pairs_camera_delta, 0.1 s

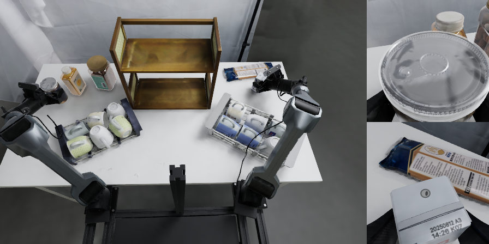R 389 -208 1069, -43 -29 86, 84 -49 25, 55. L -604 -149 970, 16 -59 79, 98 18 -6, 70. Camera 900, 0 -49 -87

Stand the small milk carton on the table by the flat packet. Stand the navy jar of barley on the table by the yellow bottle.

R: position x=+2 y=+2 z=+7 rotation rx=+0.4 ry=-1.0 rz=+1.3 grip=-40 | L: position x=-17 y=+7 z=+15 rotation rx=+0.6 ry=+1.1 rz=+0.0 grip=-41
